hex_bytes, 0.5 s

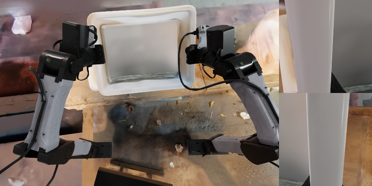R 203 525 371, -25 68 69, 97 15 20, 12. L -171 506 348, 10 75 65, 99 -12 0, 12. Camera 856, -1 94 33, 100 1 0

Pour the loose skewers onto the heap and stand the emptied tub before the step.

BBE533C808DEC946F3FFFB394649B28AFCDD845FFF
